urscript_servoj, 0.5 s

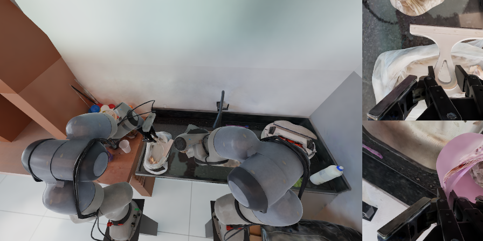R joints 14 -9 18 -152 -73 146 75, 447 -131 169, 60 -30 -74, -16 86 -48, 9. L joints 23 -6 -29 -143 -42 127 -57, 423 158 168, -9 -49 -87, -98 17 1, 35. Camera -126 -64 1058, 63 4 -78, 3 -100 -3
servoj([0.2396, -0.1593, 0.3076, -2.6509, -1.2799, 2.5528, 1.3061]) # right
rq_move(228) # right
servoj([0.3989, -0.1049, -0.5058, -2.4999, -0.7278, 2.2182, -0.9966]) # left
rq_move(153) # left

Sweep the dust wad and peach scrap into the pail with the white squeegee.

servoj([0.2960, -0.1360, 0.3616, -2.5720, -1.2721, 2.5501, 1.2161]) # right
rq_move(255) # right
servoj([0.4718, -0.2507, -0.3440, -2.7169, -0.8847, 2.1670, -0.7646]) # left
rq_move(254) # left
